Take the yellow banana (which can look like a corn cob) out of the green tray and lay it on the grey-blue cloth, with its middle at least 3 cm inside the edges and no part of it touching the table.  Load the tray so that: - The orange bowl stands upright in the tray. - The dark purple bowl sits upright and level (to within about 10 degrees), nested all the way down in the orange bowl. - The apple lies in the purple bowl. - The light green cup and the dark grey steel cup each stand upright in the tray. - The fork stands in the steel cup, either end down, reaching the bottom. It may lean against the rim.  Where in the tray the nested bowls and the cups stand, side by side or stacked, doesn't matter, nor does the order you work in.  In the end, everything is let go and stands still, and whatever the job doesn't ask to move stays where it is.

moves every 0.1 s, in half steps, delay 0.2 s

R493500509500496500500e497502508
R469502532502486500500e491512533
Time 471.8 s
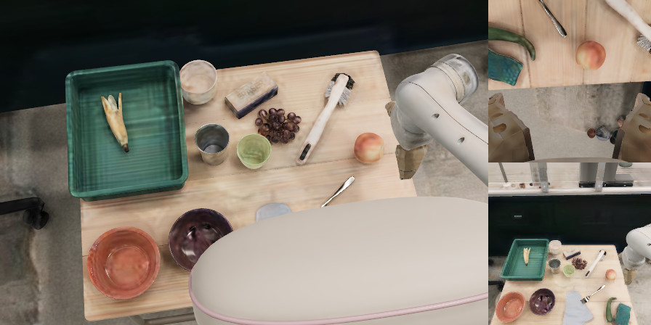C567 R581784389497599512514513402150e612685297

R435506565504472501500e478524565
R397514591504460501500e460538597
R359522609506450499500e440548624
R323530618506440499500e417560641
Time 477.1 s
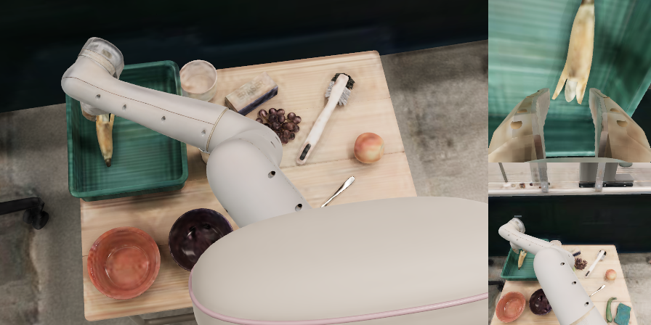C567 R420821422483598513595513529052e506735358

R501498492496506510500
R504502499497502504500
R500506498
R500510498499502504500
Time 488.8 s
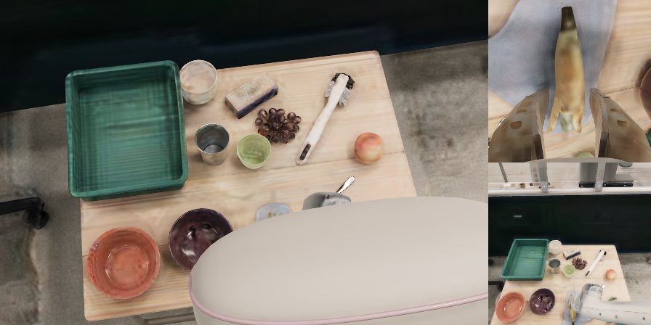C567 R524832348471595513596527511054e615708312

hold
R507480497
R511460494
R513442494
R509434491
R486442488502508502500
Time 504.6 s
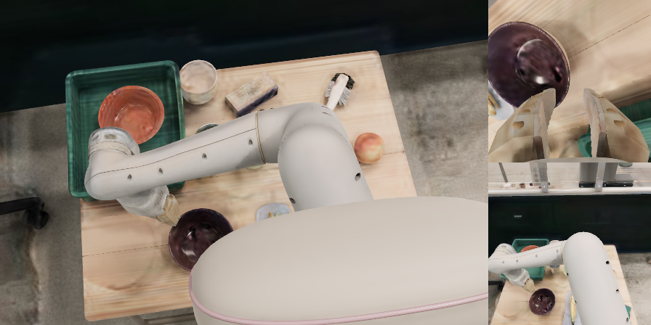C567 R462814355523597492590476464039e530706352

R504510490496496497500e475476492
R501506494499496496500
R499506494
R499504496
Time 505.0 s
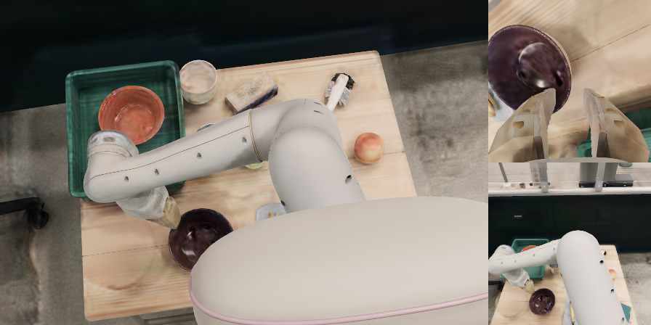C567 R462815354524597491590474466039e527704351

Re490490496
Re491488494
hold
hold
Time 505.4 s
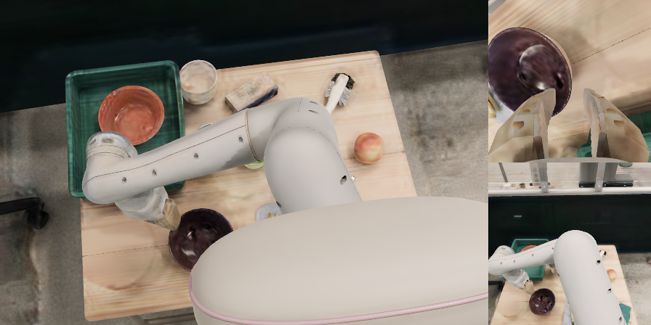C567 R462816353525596490590473467039e526703351

hold
R507520497
R511534496498498500500
R512536498
R510522500e492494499
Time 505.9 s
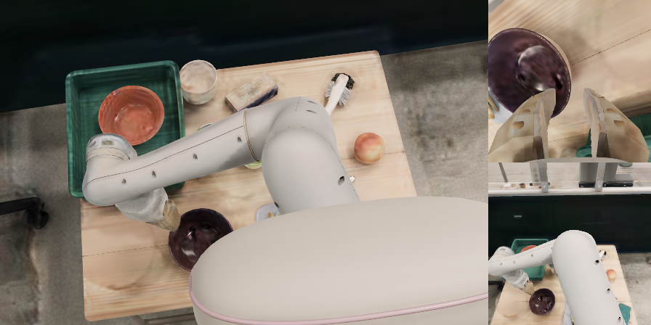C567 R462819352525596490591473468039e525703351

R510518502e490488496
R506514501
R504516499
R504514499
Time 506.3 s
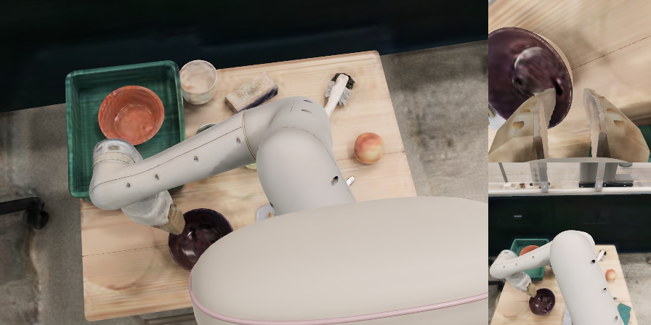C567 R464822352525596490591473468039e524703351

R504514499
R504512499
R506512501
R506512501
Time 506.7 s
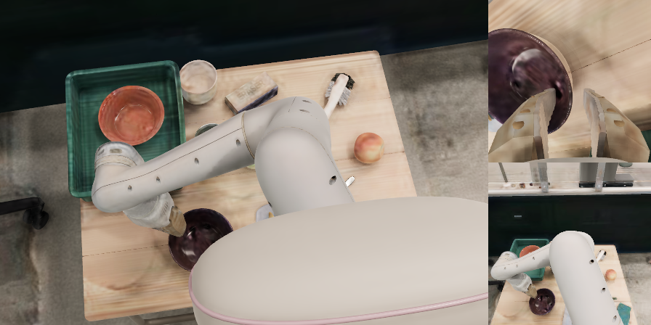C567 R464825352525596490591473468039e523704352

R506512501e494494497
R506508501e494492497
hold
hold
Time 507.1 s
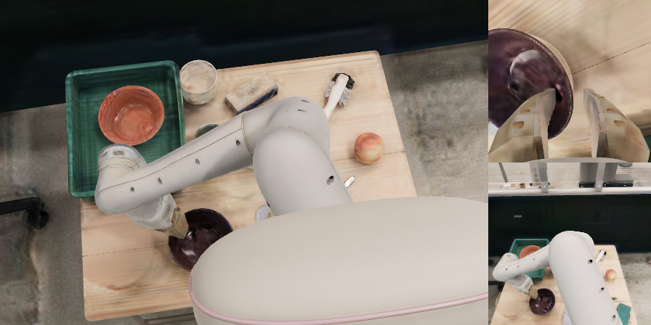C567 R465827352526596490591472468039e523705352

hold
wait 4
R500500500500500500460
R500500500500500500460
R500500500500500500475
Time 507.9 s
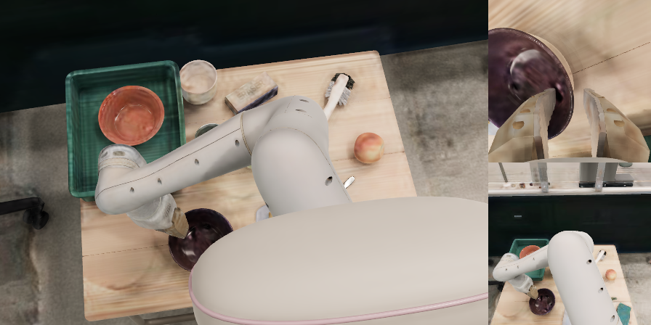C567 R466827352526596490591472468032e523704352

R500500500500500500492
R500500500500500500492
R500500500500500500492
hold
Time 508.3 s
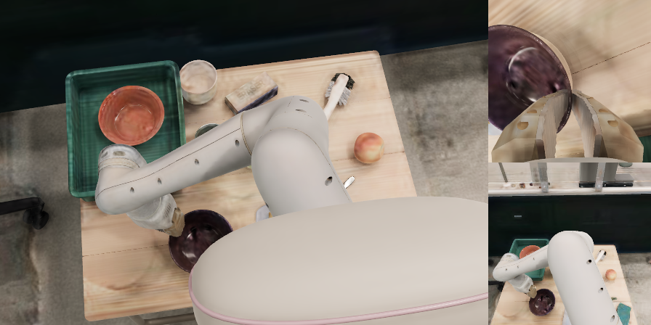C567 R465827352526596490591472468009e523704352

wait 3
R500482500
R500464500
R498444502
R498434502
R494428509502496502492
R489428517501492504492
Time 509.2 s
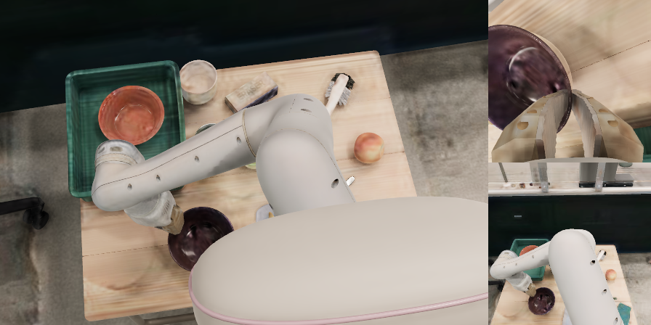C567 R466820352526596490591472468009e524700350

R481434529501486504492
R476442539501478504492e489464480
R469454546501472506492e478468482
R461458553501470506492
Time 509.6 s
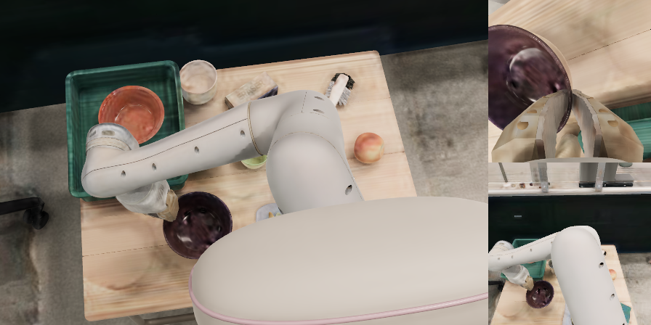C567 R464807356525596492594473477009e526694347

R461468557501468504492
R462478559501466504492
R461486557501464504492
R462490559502464502492e460496494
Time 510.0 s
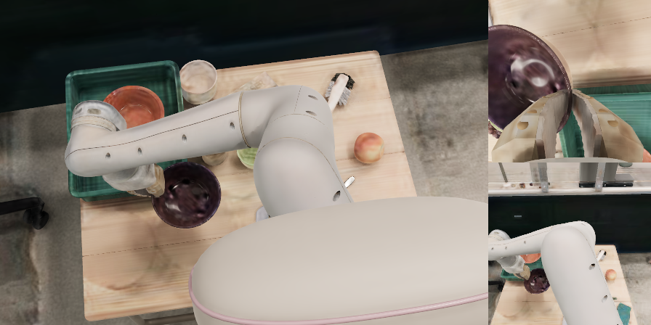C567 R457799366523597498597477501009e522691345

R460494559502464500492e455496493
R458494558502464500492
R456500558502464502492
R462504561502464500492
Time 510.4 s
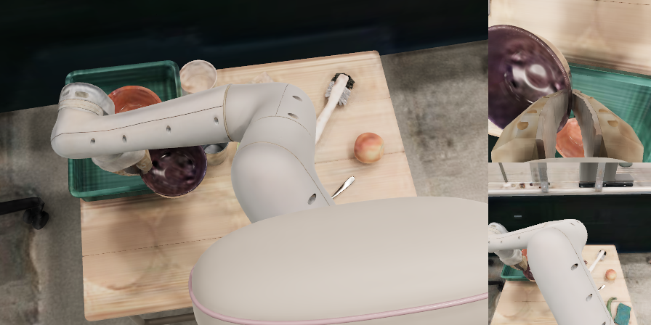C567 R449797378521598504594479528008e515691345

R462506561504464501492e458514499
R462510559504466499492e456514499
R461510557503466496492
R458516558502464498492
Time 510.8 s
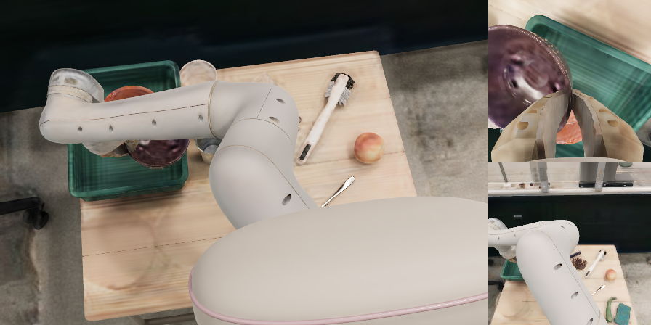C567 R441798391518598511582479553008e508695345

R462522559505466497492
R467522556505468497492
R479516533502480498492
R483516528502486498492
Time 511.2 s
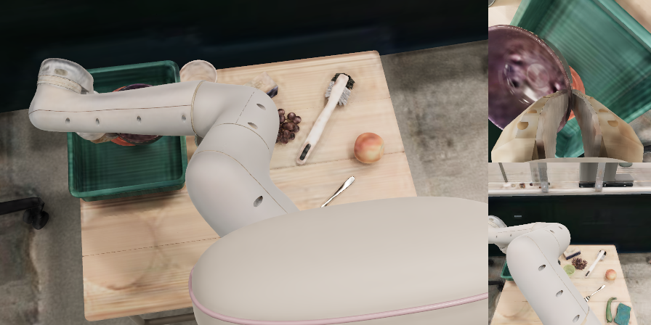C567 R433801403516597518565476572008e500701347

R483518530502484498492e472514498
R483518528502484498492e472514498
R486514522503488496492
R489514519502492498492
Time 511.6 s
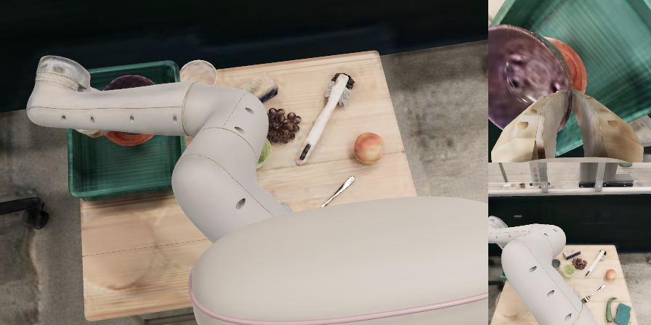C567 R430805408515597521555475580008e496705347

R492514513
R496512510502496500492
R496508510
R499506508
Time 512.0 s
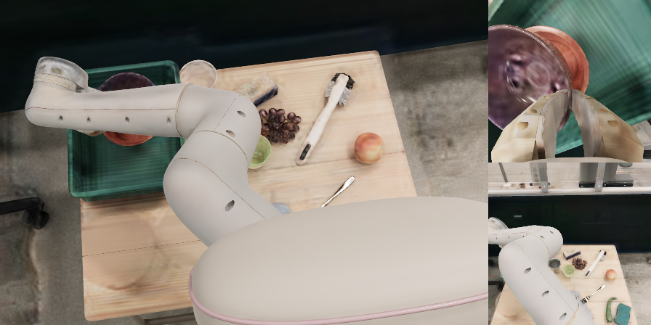C567 R428808411514596522550474583008e493707347

R499508508502498498492
R496508510
R495506507502496500492
R497502506
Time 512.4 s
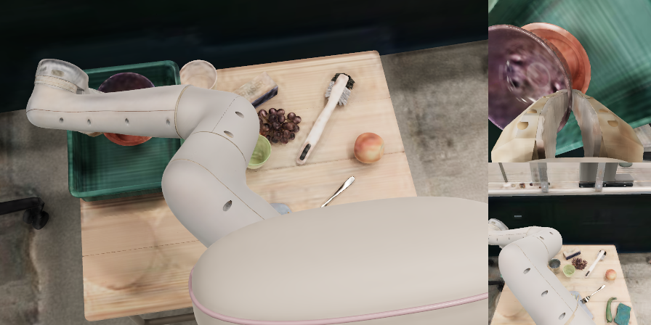C567 R427810412515596523548473583008e492709347

R501500504
R501498504
R501498504
hold
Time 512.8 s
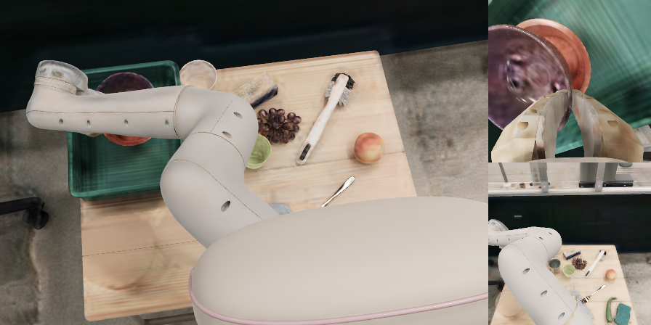C567 R427810412514596524547472584008e492710348

hold
R502520502
R502538500
R505544497
R503528496
R502522498
R500522500
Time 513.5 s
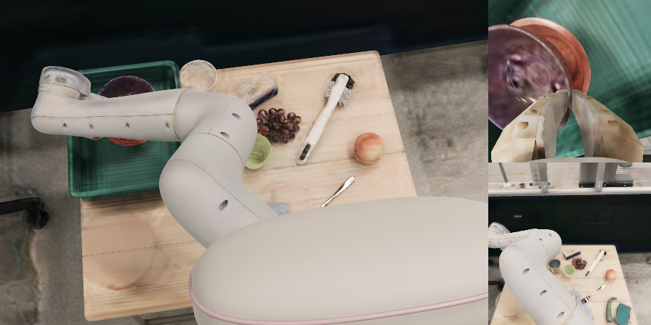C567 R427816413514596524547472584008e491712348

R502524498
R502520498
R502516498
R500514498
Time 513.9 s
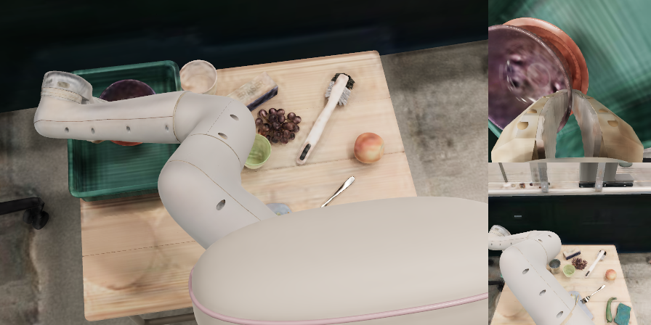C567 R427820413514596524547472584008e490714349

R500514498
R500512498
R500512498
R500510498
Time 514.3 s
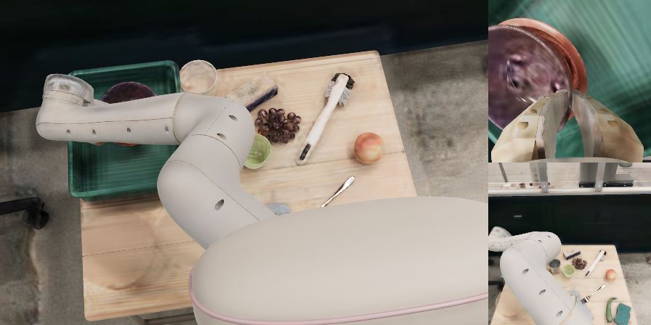C567 R427823413514596524547472584008e490715349

R500506498
hold
hold
hold
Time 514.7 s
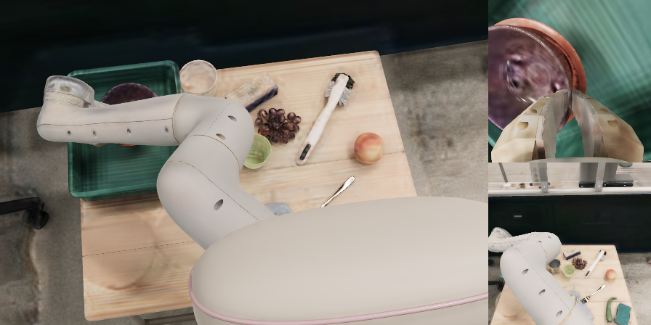C567 R427824413514596524547472584008e490716349

R500502500498502500528
R500500500498502500528
R500500498500500500520
R502502498
hold
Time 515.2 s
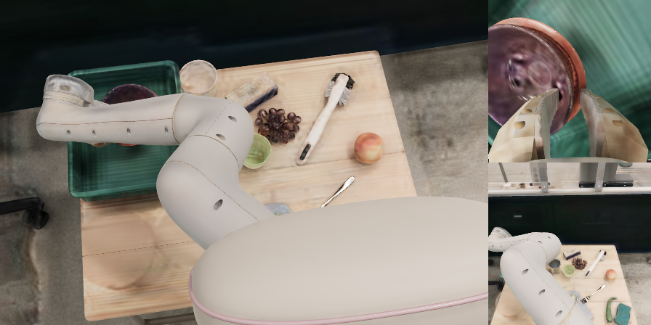C567 R427824412514596524547472584034e490716349

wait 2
R497480495
R494458489
R496442485
R501438480
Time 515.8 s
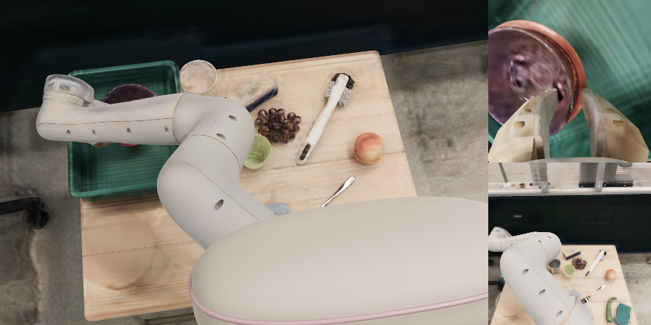C567 R427821412515596524547472584034e490714349

R525450480498500502500
R549464481
R569474489498500502500
R569476489497500504500
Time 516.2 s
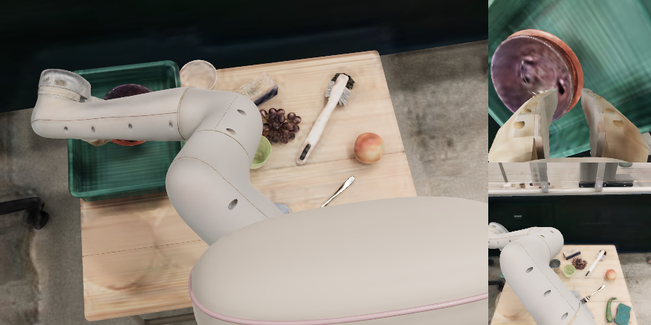C567 R432811408514596522547473584034e497705347

R571480489
R573482489498502502500
R571484489
R571486489497500504500
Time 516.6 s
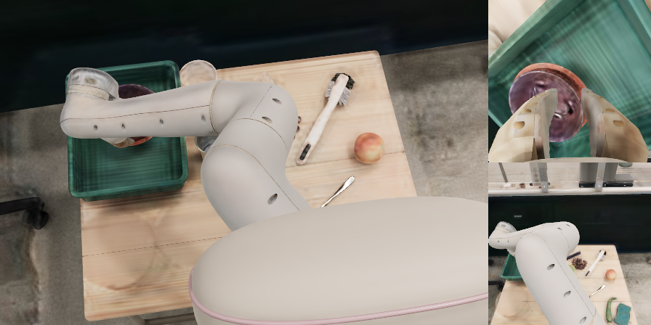C567 R444808405513597521547475585034e509698348

R571488489e573476497
R575488489
R573492487498502502500
R571492489
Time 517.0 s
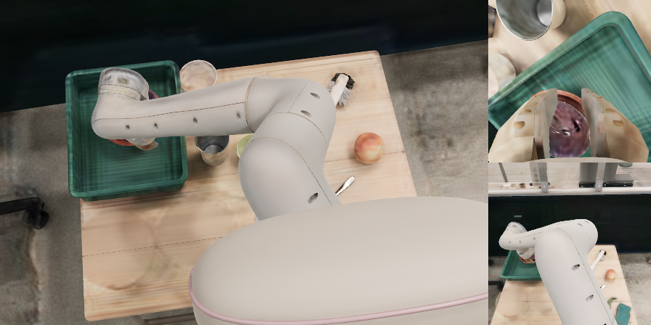C567 R458806402512597519547477585034e522692347

R573494489498502502500
R573496487495500503500
R573498487
R573500487
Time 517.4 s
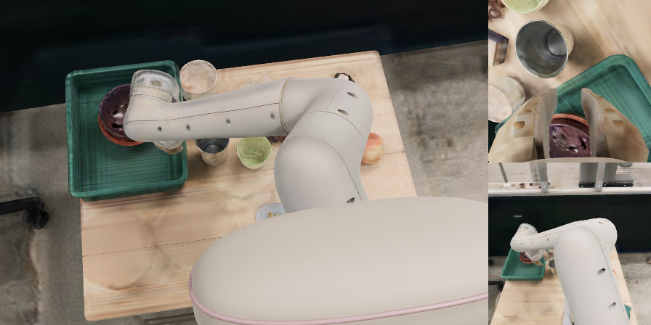C567 R472806399511598517548480585034e534688345

R571504487498502502500
R573506489
R573510487498500502500
R567512488
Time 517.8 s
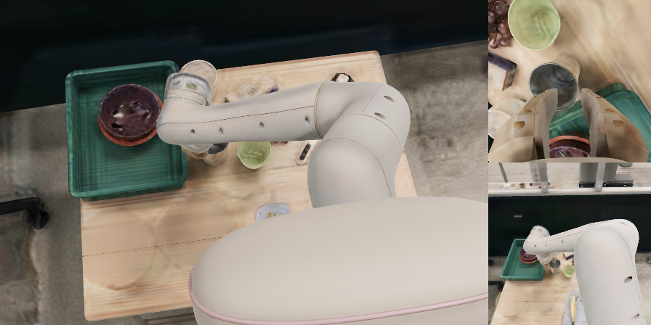C567 R486806397510598515549482586034e545685342

R544508493
R533514495498500500500e529508498
R529518494e528510500
R533522493
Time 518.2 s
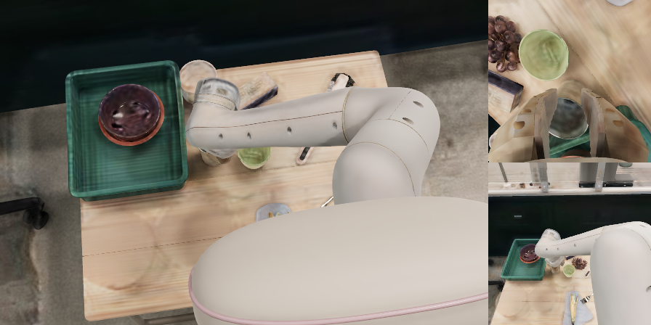C567 R497809395509599514548483586034e553684339

R525518494498502502500
R515520496
R509520495
R507518497
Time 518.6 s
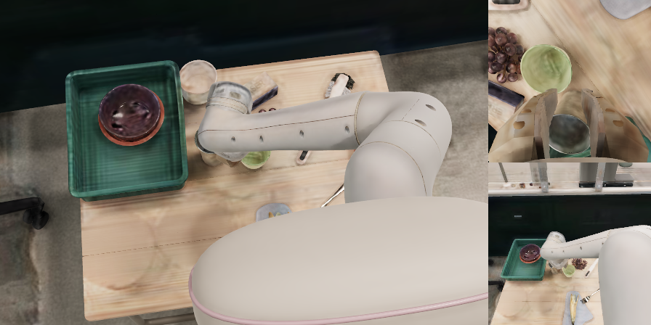C567 R502812394509599513549484586034e557685339

R504514499
R504512499
R505512497
R507512497
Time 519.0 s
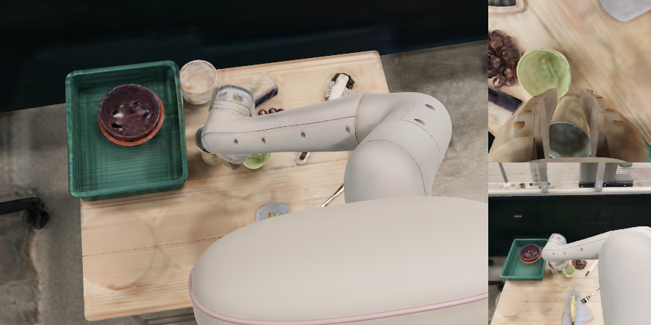C567 R503815393508599513549485586034e557686340

R506512499
R504508499
R502506498
R502504500
